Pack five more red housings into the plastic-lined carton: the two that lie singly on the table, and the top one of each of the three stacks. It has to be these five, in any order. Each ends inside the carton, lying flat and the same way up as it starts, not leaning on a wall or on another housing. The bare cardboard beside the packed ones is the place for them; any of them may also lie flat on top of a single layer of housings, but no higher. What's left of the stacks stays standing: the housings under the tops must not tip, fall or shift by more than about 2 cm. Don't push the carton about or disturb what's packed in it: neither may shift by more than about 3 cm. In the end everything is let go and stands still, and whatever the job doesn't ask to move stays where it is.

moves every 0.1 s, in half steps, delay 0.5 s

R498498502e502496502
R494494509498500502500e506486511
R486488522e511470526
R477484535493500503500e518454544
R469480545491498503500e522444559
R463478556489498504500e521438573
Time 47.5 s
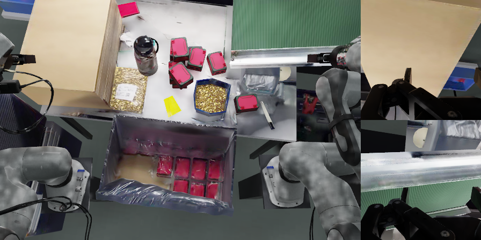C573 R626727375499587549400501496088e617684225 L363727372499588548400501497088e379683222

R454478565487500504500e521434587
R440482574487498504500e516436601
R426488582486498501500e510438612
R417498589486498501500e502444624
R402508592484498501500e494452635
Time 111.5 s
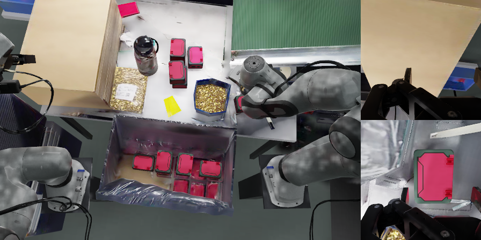C573 R579803366518598502513500401088e612656294 L363727372499588548400501497088e379683222

R506526503
R503514505
R504512501
R504518499
R504518503
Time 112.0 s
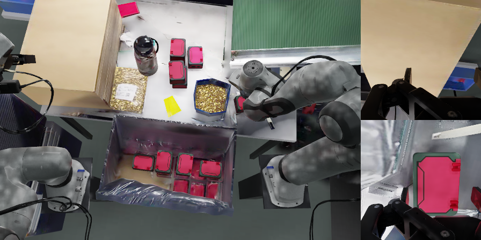C573 R580813366518598502513500401088e608658303 L363727372499588548400501497088e379683222

R504516503
R504516503
R504516501
R504510503
R502504502
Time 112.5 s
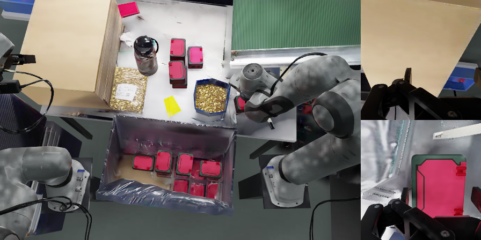C573 R581817366518598502513500401088e606660309 L363727372499588548400501497088e379683222

hold
hold
hold
hold
R500500500500498500460
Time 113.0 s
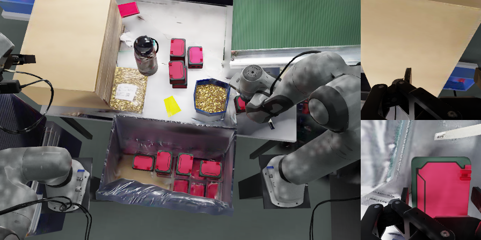C573 R582820366518598502513500401088e605661312 L363727372499588548400501497088e379683222

R500500500500498500460
R500500500500500500460
R500500500500500502460
R498470498500500500460
R494446499500500500460
R483406493500502500460
R480392488498504500490
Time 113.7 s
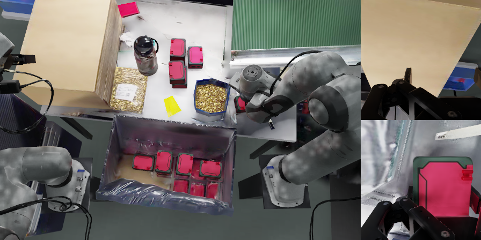C573 R582820366518598503514500401073e605660311 L363727372499588548400501497088e379683222

R473388481
R471390479498504500490
R462400465
R455404455498504500490
R471446468
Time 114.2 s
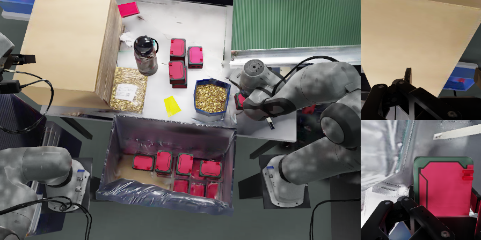C573 R579807366517598503512501401072e610657298 L363727372499588548400501497088e379683222

R492484490
R505512505
R500504502
hold
hold
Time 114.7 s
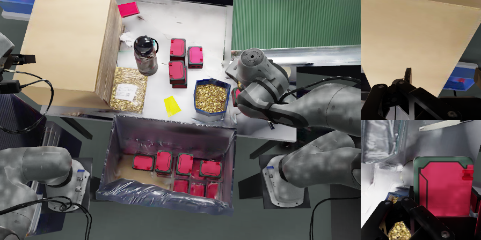C573 R570781359517598502509500400072e621657276 L363727372499588548400501497088e379683222

hold
hold
hold
R482488478
R463476457500502500490
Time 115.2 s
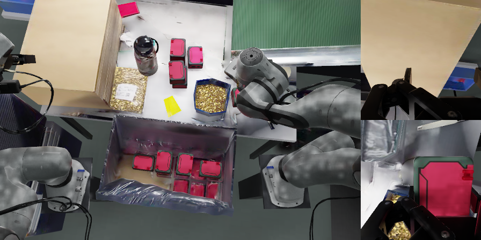C573 R570780359517598501508500400072e622657274 L363727372499588548400501497088e379683222

R470480464
R475496467500504500490
R471510460
R455516443
R457518443502504500490
R462522450
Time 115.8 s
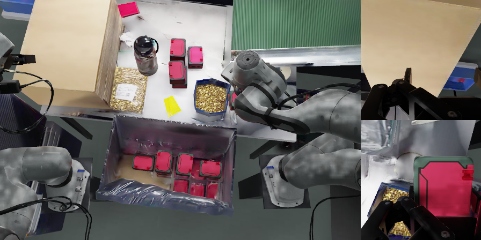C573 R566778353518598502508500400072e624657272 L363727372499588548400501497088e379683222

R458524452
R454524451500504500490
R454522453
R451518457500504500490
R447518456
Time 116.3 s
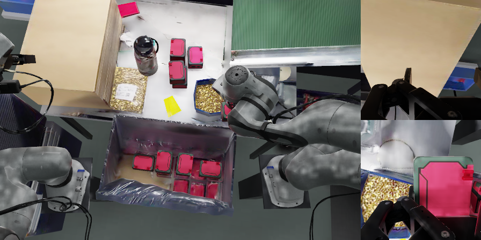C573 R557780341518598501506500400072e624658271 L363727372499588548400501497088e379683222

R444518459498504500490
R442518463
R439516469500504502490
R436516470
R438520474500504500490
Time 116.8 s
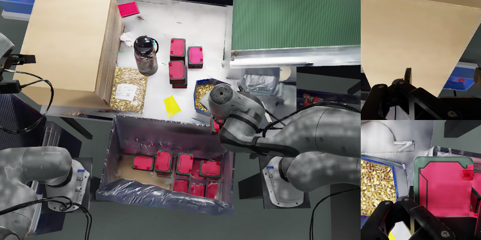C573 R546786329518598501503501400072e620657274 L363727372499588548400501497088e379683222

R437522478
R436524482
R436524480500502500490
R436526482500504500490
R434528484
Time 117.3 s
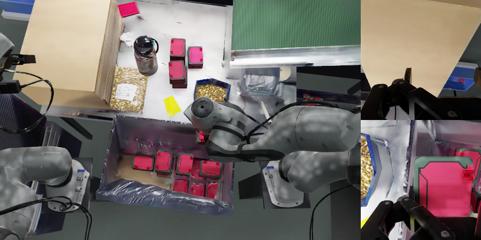C573 R531790319517599500500500400072e610656281 L363727372499588548400501497088e379683222

R435528486500504500490
R436528484
R436528484502504500490
R435530486
R437530489
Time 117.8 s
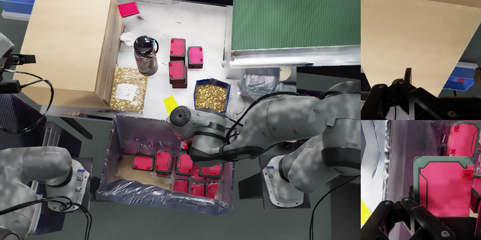C573 R514796314517598499498500400072e596659292 L363727372499588548400501497088e379683222

R437530489500504500490
R437530489
R437530487
R439532489500504498490
R437532487
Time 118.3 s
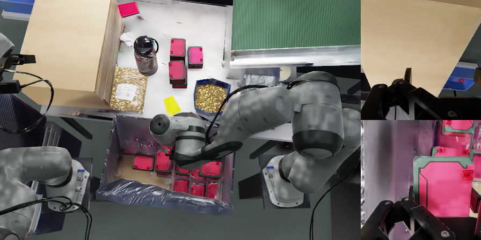C573 R498803310517599499495500400072e581666302 L363727372499588548400501497088e379683222

R437532489
R439532489500504500490
R441536489
R441538489
R443542488500504498490
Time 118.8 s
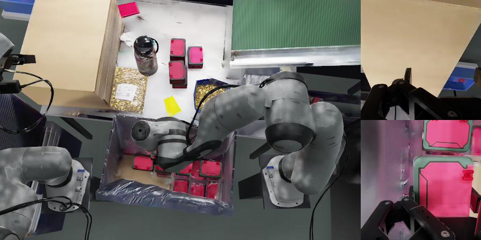C573 R482811306517599499493500400072e568676307 L363727372499588548400501497088e379683222

R445544488
R468528496
R482530499
R488532500502502500490
R482542497
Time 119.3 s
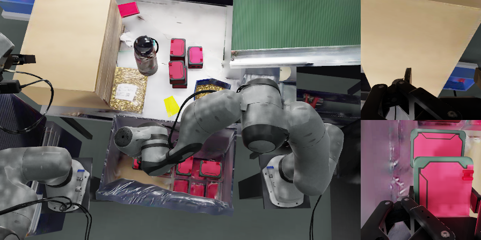C573 R467821302517599498490500400072e556688309 L363727372499588548400501497088e379683222

R486530497
R494518501
R497516504
R500524500
R496522499
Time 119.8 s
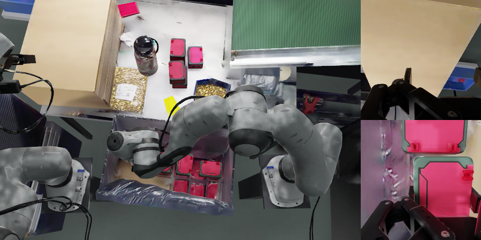C573 R461830301518598498489500401072e549698309 L363727372499588548400501497088e379683222

R496516499
R498514502
R498518502
R498518502
R496510499
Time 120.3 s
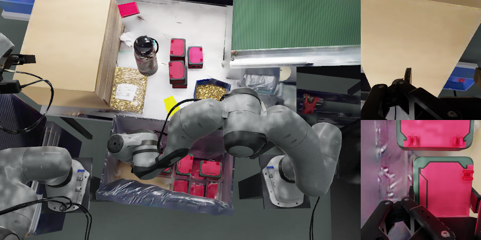C573 R460835301518598498489500401072e546702308 L363727372499588548400501497088e379683222

R496504499
hold
hold
hold
R500502500500502500517
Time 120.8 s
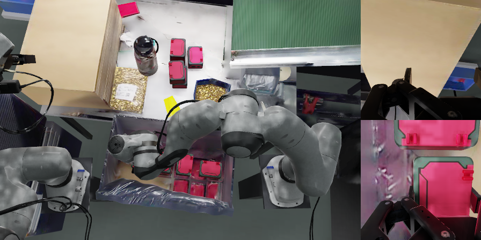C573 R460839301518598498489500401072e545704308 L363727372499588548400501497088e379683222

R500500500500502500517
R500458500498500500517
R500416500498500500510
R504386501
R506392499
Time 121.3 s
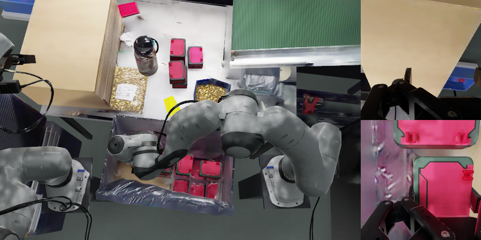C573 R459839301518598498489500401072e546704308 L363727372499588548400501497088e379683222

R507406497
R506404499
R506398499
R507400497
R505404497
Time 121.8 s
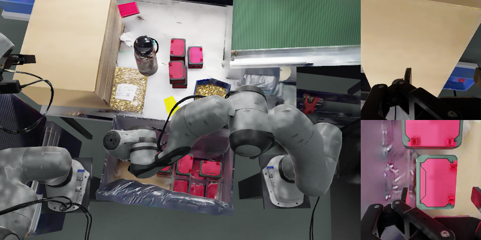C573 R458821301517598498488500401088e550695308 L363727372499588548400501497088e379683222

R504402499
R504442499
R504486499
R502516498
R498506502
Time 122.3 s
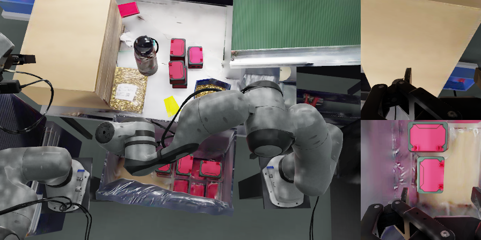C573 R459795301517599498488500401088e558684305 L363727372499588548400501497088e379683222

R500492502
R502496498
R502504498
hold
hold
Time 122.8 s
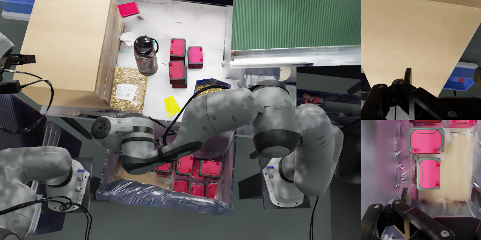C573 R459786301518598497488500401088e561680304 L363727372499588548400501497088e379683222

hold
hold
hold
hold
hold
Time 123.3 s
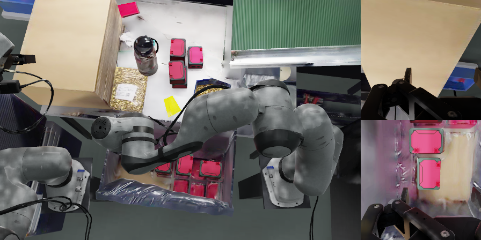C573 R459786301518598498488500401088e561680304 L363727372499588548400501497088e379683222

hold
hold
hold
hold
hold
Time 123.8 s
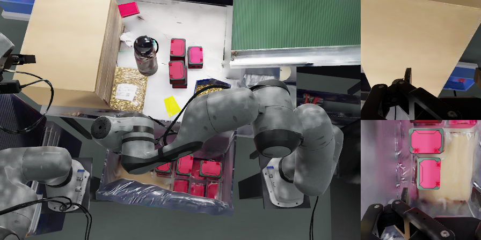C573 R459786301518598498488500401088e561680304 L363727372499588548400501497088e379683222

hold
hold
hold
hold
hold
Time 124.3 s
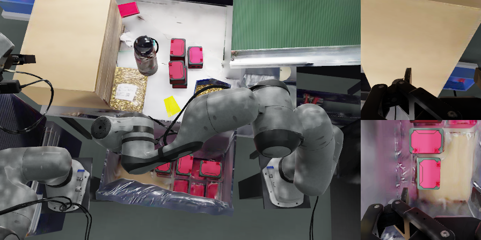C573 R459786301518598498488500401088e561680304 L363727372499588548400501497088e379683222

done
